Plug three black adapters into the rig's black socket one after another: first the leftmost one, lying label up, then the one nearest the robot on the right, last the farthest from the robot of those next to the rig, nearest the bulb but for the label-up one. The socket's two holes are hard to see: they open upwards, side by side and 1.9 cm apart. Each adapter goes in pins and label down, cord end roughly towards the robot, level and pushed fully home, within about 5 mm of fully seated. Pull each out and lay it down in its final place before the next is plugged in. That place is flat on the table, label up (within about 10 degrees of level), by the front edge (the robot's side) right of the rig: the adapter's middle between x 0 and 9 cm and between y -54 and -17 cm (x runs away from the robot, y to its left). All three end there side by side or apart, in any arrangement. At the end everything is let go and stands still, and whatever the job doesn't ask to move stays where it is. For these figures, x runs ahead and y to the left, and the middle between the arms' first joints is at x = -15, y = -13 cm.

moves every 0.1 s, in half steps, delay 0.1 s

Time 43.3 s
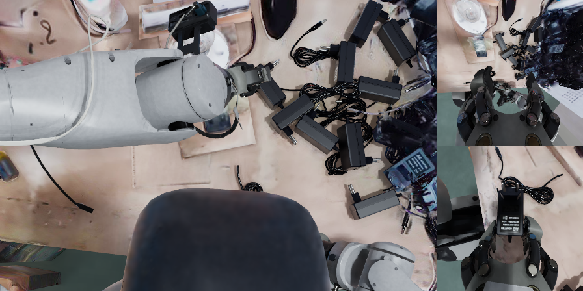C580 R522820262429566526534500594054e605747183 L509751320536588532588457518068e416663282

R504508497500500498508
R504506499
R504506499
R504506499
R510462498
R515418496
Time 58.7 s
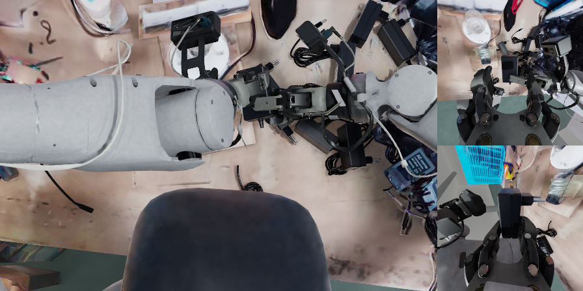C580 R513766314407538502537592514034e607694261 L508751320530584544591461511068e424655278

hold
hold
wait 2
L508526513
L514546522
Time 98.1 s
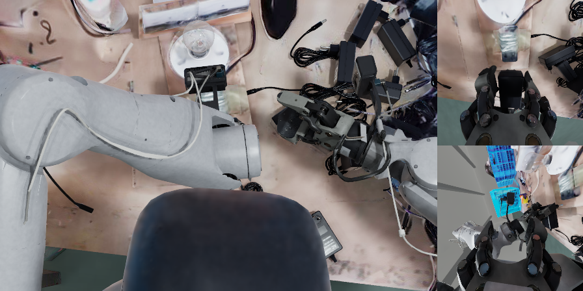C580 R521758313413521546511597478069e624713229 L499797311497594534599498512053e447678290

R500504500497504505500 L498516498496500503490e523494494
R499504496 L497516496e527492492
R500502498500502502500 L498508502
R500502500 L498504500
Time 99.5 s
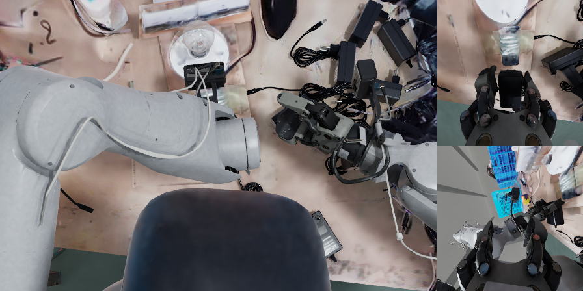C580 R521759312414519548509597477069e624713229 L498801313496595532599500512053e451679289

L496504515502498500490
L498504512
L498506511
L498508511
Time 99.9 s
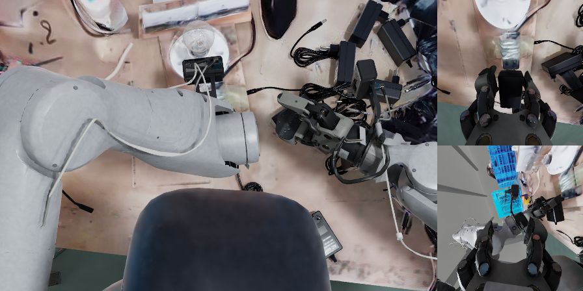C580 R521759312414519548509597477069e624713229 L498802316496594533599499513053e451679289

L495508509
L497508505
L500510502e510504498
L500510500e510506498
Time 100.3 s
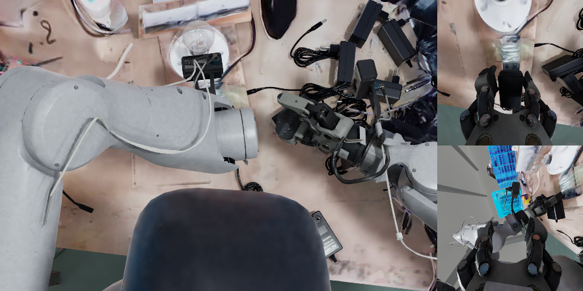C580 R521759312414519548509597477069e624713229 L497803317496594533599499513053e452680290

L498510498
L498510498
L500512498
L502512498
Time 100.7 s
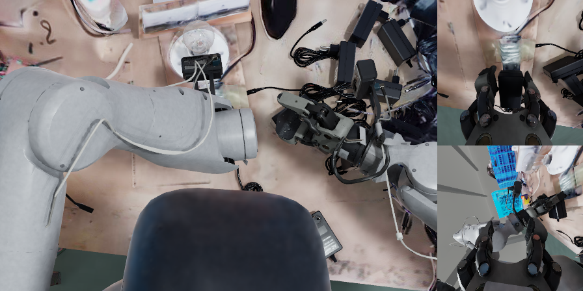C580 R521759312414519548509597477069e624713229 L497805317496594533599499514053e453681290

L500512498
L500510498
L500510498
L500510498
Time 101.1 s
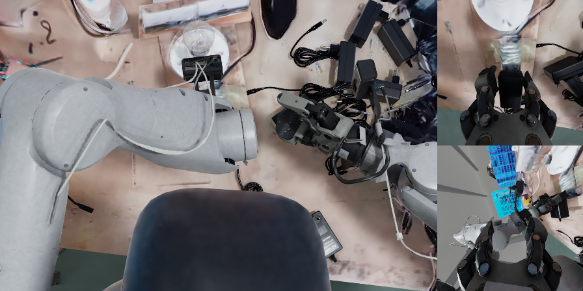C580 R521759312414519548509597477069e624713229 L497806317496594533599499513053e453682290

L500512498
L500512498
L500510498
L500510498
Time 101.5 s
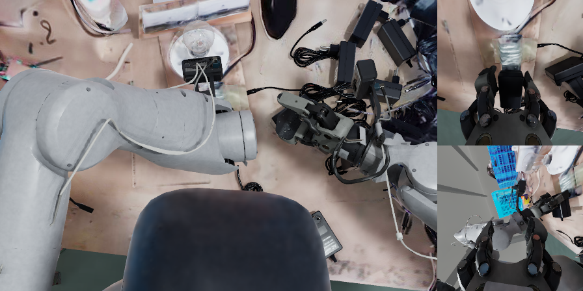C580 R521759312414519548509597477069e624713229 L497808317496594533599499513053e453683290

L502512498
L500500500
L500500500
L500504500
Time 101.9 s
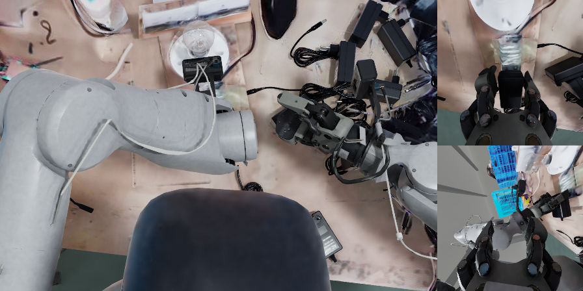C580 R521759312414519548509597477069e624713229 L497808318496594533599499513052e454683290

hold
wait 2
L500490500
L500478500
L502460500504500501490
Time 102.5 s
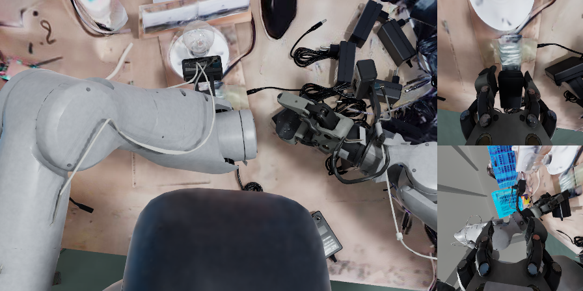C580 R521759312414519548509597477069e624713229 L497806318496594533599499513052e453682290

L500452500506500501490
L501438504511500492490
L497428509516496485490
L497452505511498490490
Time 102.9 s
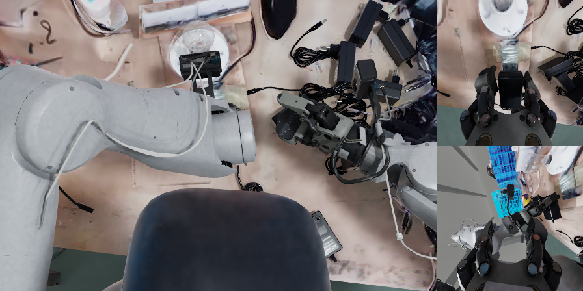C580 R521759312414519548509597477069e624713229 L497795319500591541599493515052e448675289

L497478505503498481490
L495488509501494467490
L484488513501492465490
L485490510503494465490
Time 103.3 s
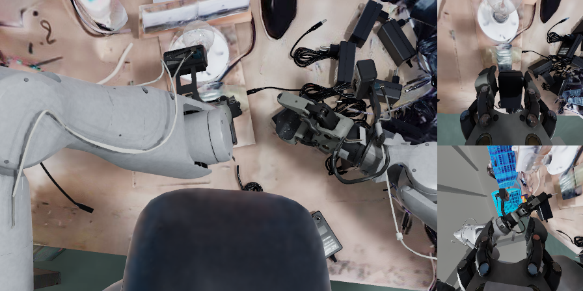C580 R521759312414519548509597477069e624713229 L497791321517589543595473517052e437672289

L487490510501492465490
L485492508499492466490
L487492510500494464490
L485494508500494464490
